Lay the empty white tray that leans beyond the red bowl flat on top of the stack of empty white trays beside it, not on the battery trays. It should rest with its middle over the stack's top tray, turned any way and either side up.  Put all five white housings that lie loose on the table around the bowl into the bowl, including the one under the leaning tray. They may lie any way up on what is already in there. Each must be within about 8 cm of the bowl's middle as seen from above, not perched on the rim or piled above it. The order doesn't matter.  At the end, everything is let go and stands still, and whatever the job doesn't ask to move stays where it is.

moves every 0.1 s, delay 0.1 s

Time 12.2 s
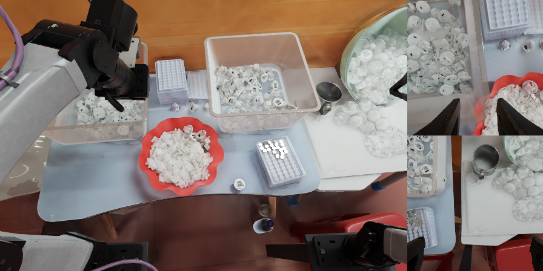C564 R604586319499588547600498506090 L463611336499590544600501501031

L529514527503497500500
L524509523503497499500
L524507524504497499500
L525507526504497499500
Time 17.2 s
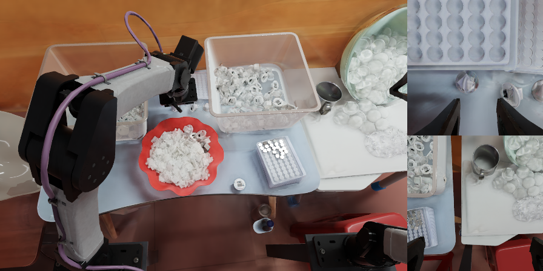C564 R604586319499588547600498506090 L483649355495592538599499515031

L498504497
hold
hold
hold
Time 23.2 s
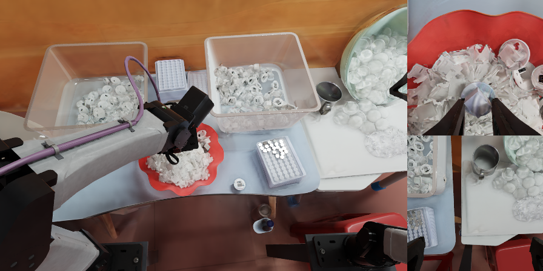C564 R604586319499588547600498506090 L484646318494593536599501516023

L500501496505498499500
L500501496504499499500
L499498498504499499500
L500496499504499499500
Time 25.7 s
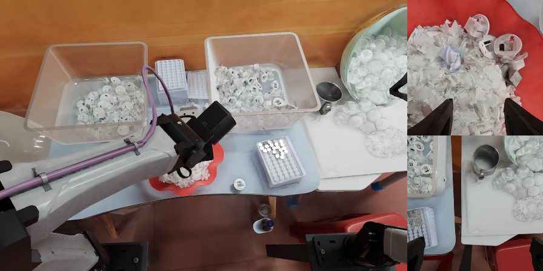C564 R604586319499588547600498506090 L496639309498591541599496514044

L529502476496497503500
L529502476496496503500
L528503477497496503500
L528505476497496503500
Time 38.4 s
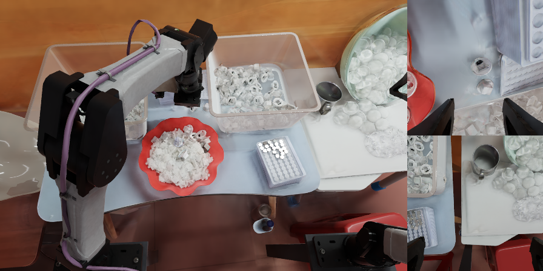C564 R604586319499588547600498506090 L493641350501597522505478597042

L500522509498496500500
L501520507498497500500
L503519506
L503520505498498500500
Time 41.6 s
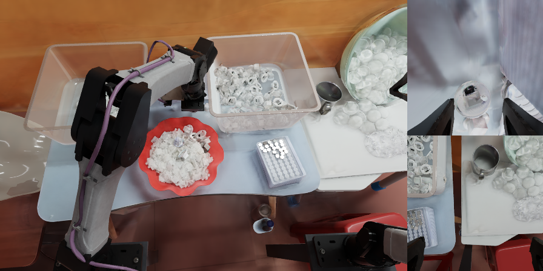C564 R604586319499588547600498506090 L495659357502598522499478598042

L499510493
L499509493
L499508493
L499507494
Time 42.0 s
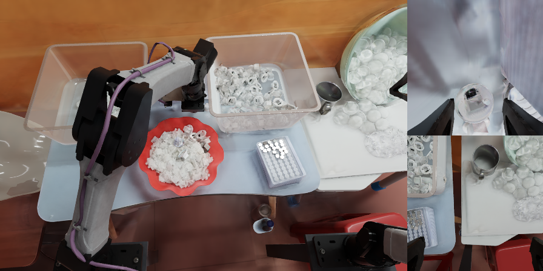C564 R604586319499588547600498506090 L495660357502598521499479598042

L500505495
L500502497
hold
hold
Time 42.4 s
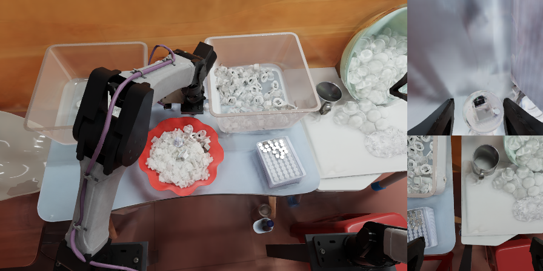C564 R604586319499588547600498506090 L494661356501598520499480598042

hold
L500499500500500500495
L500499501500499500495
L500499500500499500492
L500499500500500500492
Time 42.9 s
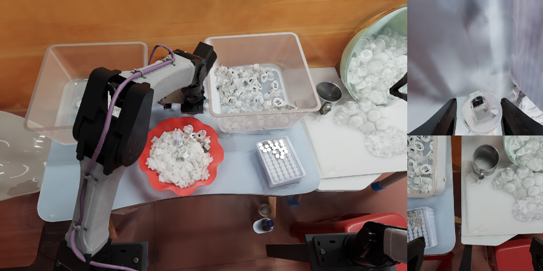C564 R604586319499588547600498506090 L494661356501598520499480598035

L500499501500500500492
L500499501500500500492
L500499500500500500495
L500499500500500500495
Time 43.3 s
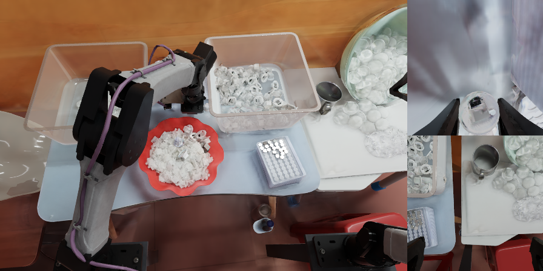C564 R604586319499588547600498506090 L494661356501598520498480598032

L500499500500500500506
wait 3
L498484496498501496500
L496469491497503491500
L499451483495504490500
L500434477495505491500
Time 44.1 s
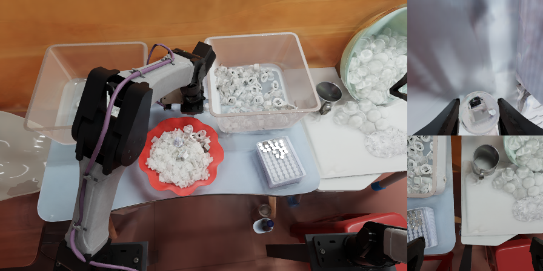C564 R604586319499588547600498506090 L494659353505599516498484599032

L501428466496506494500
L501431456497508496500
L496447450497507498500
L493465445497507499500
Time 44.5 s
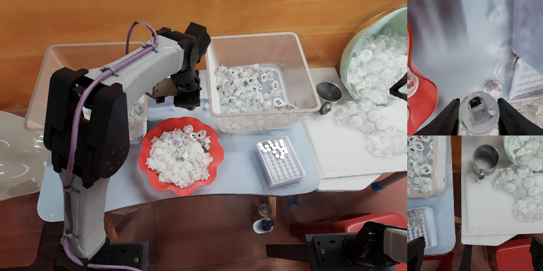C564 R604586319499588547600498506090 L493640345510599513501486599028

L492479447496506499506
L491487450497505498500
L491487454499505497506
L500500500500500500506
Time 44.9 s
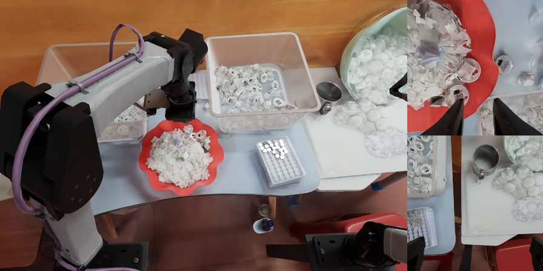C564 R604586319499588547600498506090 L489637328509599506506493600024

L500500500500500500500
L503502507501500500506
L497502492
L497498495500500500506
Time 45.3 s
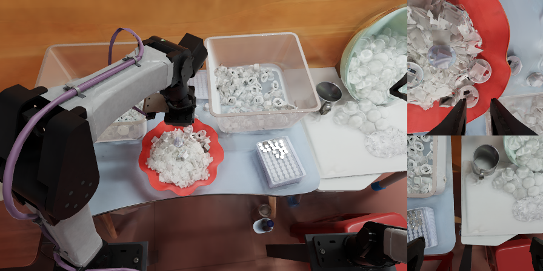C564 R604586319499588547600498506090 L490638328509599506506494600019

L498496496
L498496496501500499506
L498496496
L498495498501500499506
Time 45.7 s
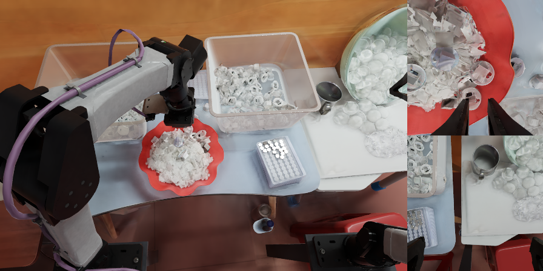C564 R604586319499588547600498506090 L489639327508600504506495600014

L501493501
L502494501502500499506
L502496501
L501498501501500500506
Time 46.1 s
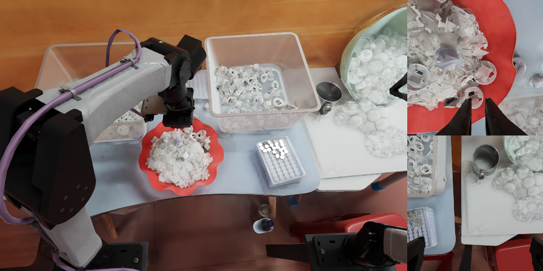C564 R604586319499588547600498506090 L489637327509599506506494600010

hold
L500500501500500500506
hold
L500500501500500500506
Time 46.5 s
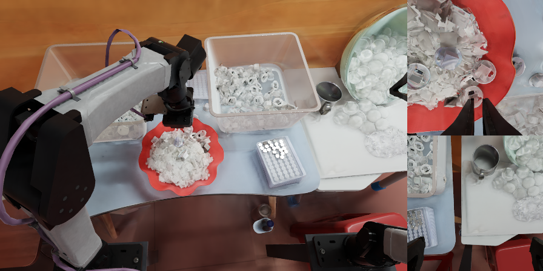C564 R604586319499588547600498506090 L489637327509599506506493600006

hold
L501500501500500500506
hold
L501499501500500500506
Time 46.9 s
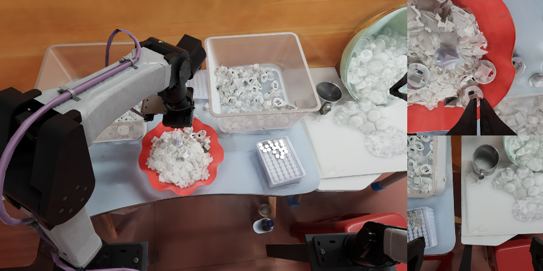C564 R604586319499588547600498506090 L489637327509599506506493600001

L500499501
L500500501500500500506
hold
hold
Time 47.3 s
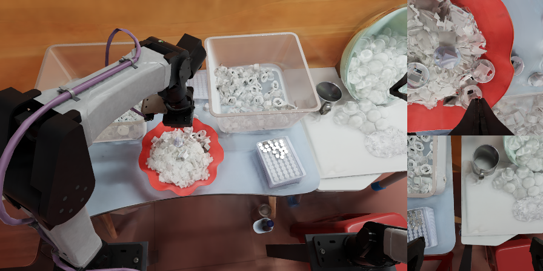C564 R604586319499588547600498506090 L490636327509599506506493600000

hold
L500500504500508500540
L499499507500517500540
L499500510500524500526
L497505510498528501500
L495510508497530502500
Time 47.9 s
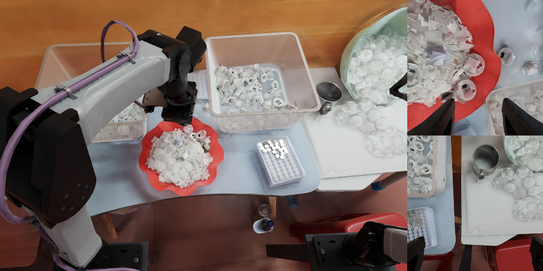C564 R604586319499588547600498506090 L490633331512599508522489597042

L496511507496531502500
L496510506497531501500
L496510507497532500500
L495511506497532499500
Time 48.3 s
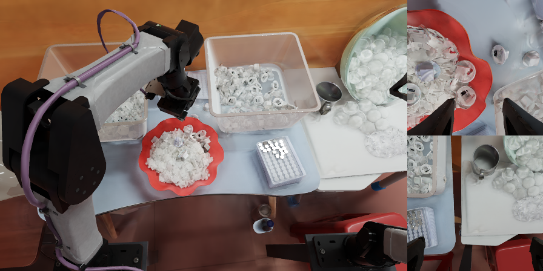C564 R604586319499588547600498506090 L490634335513599505549490587042

L495511507497532499500
L496512507496532499500
L496512507496532498500
L496513506496532498500
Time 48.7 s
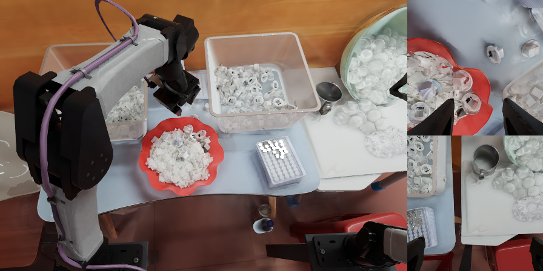C564 R604586319499588547600498506090 L489635339515599500571489569042

L495514504496532498500
L496514504496532497500
L496515505496532497500
L496515505496531497500
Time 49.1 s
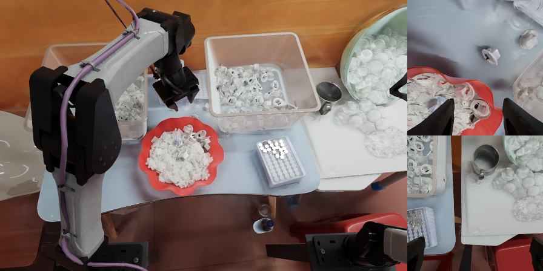C564 R604586319499588547600498506090 L488637342516599495588488546042

L496516504496531497500
L497517503496531496500
L497518502495532496500
L497520502495532496500
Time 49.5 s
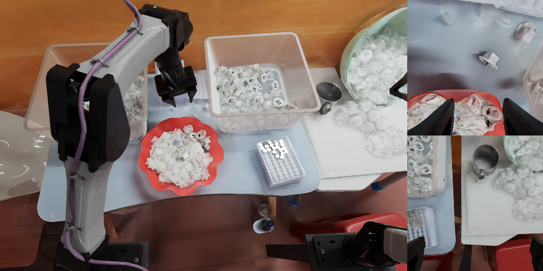C564 R604586319499588547600498506090 L488639346517598490597485519042

L497521501495531496500
L498523499495531496500
L500524498495530496500
L500520497495523496500
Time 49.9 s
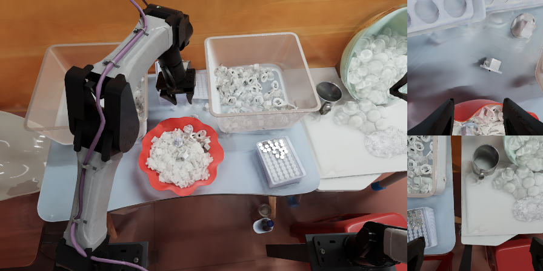C564 R604586319499588547600498506090 L488644348516597484598482491042

L501519495495518497500
L501517494495513498500
L502517495495511498500
L504518495495510498500
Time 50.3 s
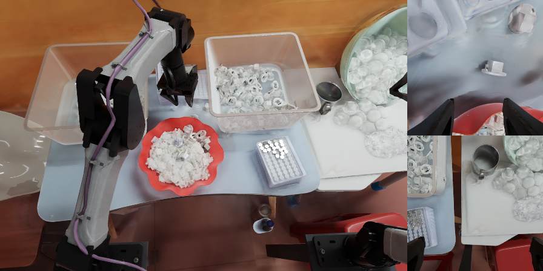C564 R604586319499588547600498506090 L488646349515597481595481477042

L504519495495509498500
L504519494495509498500
L504517494495508498500
L503514495496506498500
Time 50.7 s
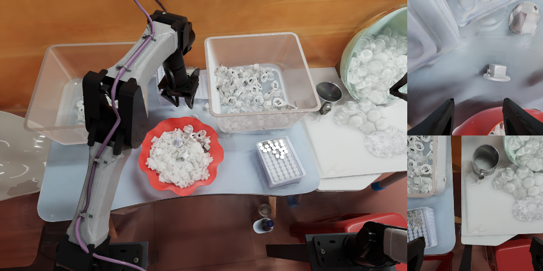C564 R604586319499588547600498506090 L489649349514597479593480471042

L503512494496504499500
L503511494496503499500
L503511494496502499500
L503511494496502499500
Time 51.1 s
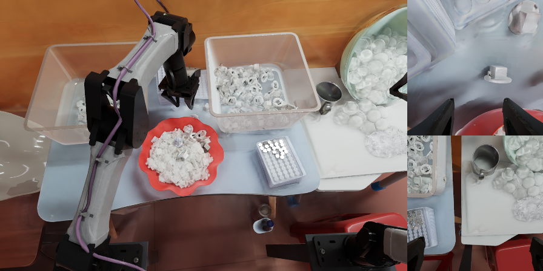C564 R604586319499588547600498506090 L489650349514597478593479469042

L503511494496501499500
L502510494496501499500
L502508495496501500500
L500506496
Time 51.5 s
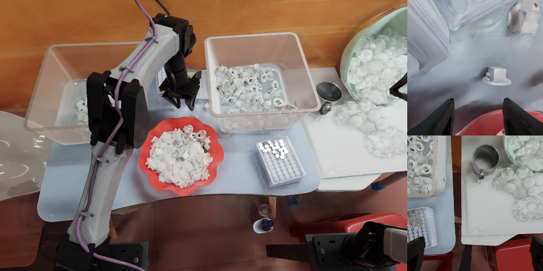C564 R604586319499588547600498506090 L489652348515596476592478468042

L500503497
L500497500
L500495501
L500495502
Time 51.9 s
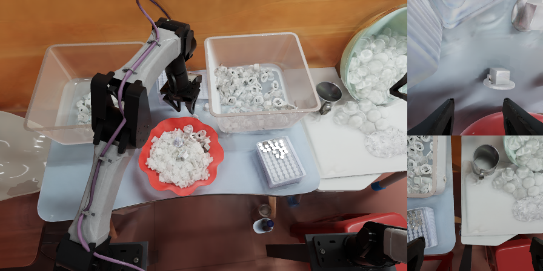C564 R604586319499588547600498506090 L489654347514595473592477469042

L500495502
L500496502
L500498501
hold
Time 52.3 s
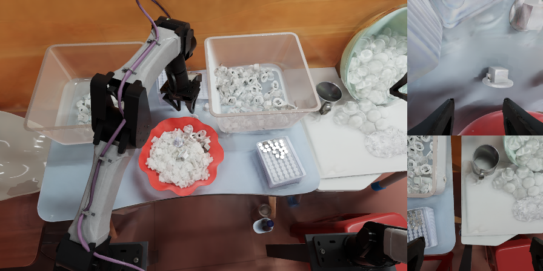C564 R604586319499588547600498506090 L489653347514595474592477469042

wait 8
L505502496502499498510
L510506492502499497510
L514509491502498495505
L518506498505498493500
L514506501504497494500
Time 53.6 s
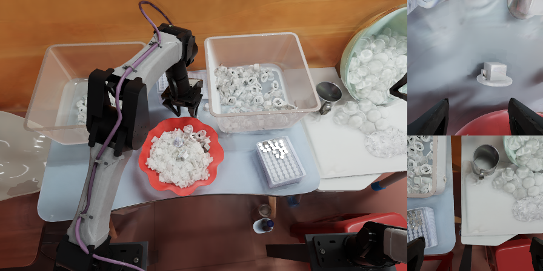C564 R604586319499588547600498506090 L492656343516595472592475469051

L511505504504498497500
L509504505504499499500
L509505503503500501500
L507506501
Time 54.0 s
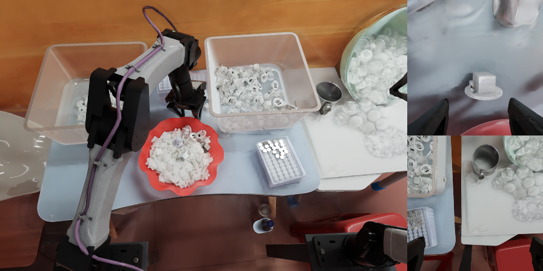C564 R604586319499588547600498506090 L494657343518595474591474468051

L505508502502499503500
L502511504502497504500
L501512504502496505500
L500511504502497504500
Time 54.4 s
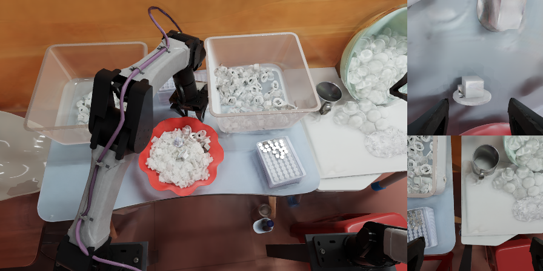C564 R604586319499588547600498506090 L496658343517595475592476469051

L499511504501498503500
L498511503501499503500
L497510503
L497510503
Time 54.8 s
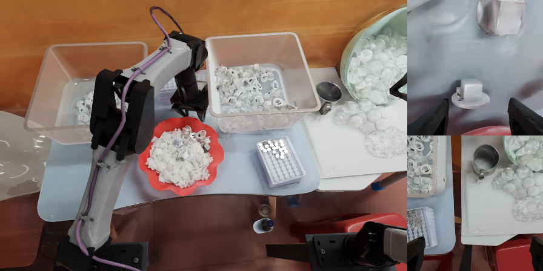C564 R604586319499588547600498506090 L497658343516596476592477469051

L498510502
L498510502
L499509500
L499508499
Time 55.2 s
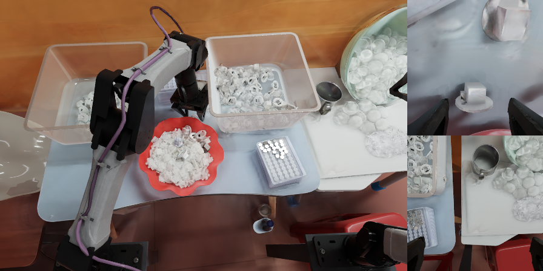C564 R604586319499588547600498506090 L496659344515596478593479469051

L499505498
L500502498
hold
hold
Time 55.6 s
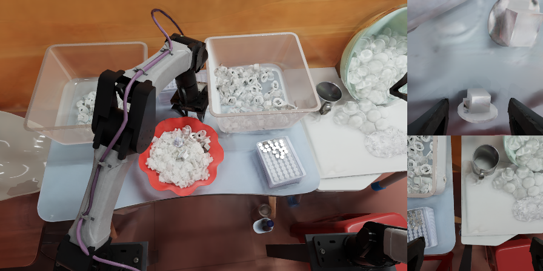C564 R604586319499588547600498506090 L496661344514596477593479469051

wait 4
L499499499499500500495
L500499499500500500495
L500499499499500500492
L499499500500500500492
L500499500500500499492
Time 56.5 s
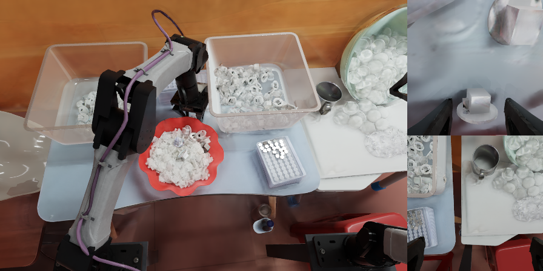C564 R604586319499588547600498506090 L496661344514596477593479469041

L500499500500500499492
L500499500500500499492
L500499500500500499492
L500499500500499500492
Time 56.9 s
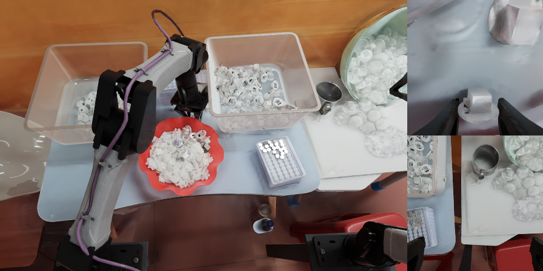C564 R604586319499588547600498506090 L496661344514596477593479469032

L500499500500500500492
L500499500500500500495
L500499500500500500506
hold
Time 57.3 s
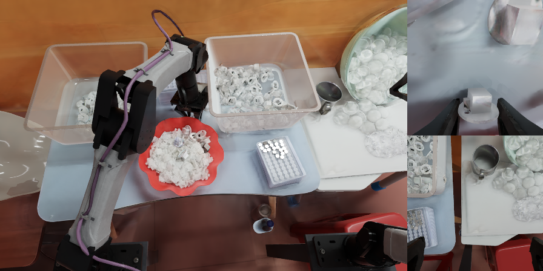C564 R604586319499588547600498506090 L496661344514596477593479469032

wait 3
L494493502503500499500
L488486503506501499500
L484478503507495497500
L482470508508489495500
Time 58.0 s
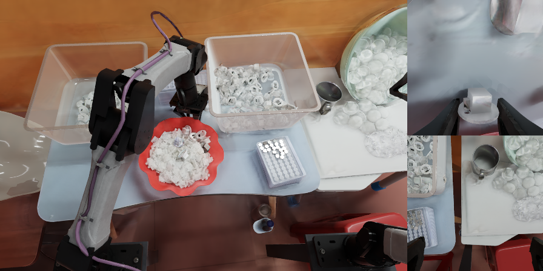C564 R604586319499588547600498506090 L494660341514596477593479470032

L483461511509486495500
L486455512511485496500
L491452510512485496500
L494451508513484495500
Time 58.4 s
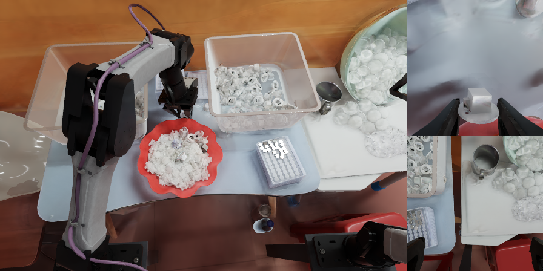C564 R604586319499588547600498506090 L488650342519597484596478481032

L495457495511481498500
L494464483509479501500
L496474483507482503500
L497482481507482505500
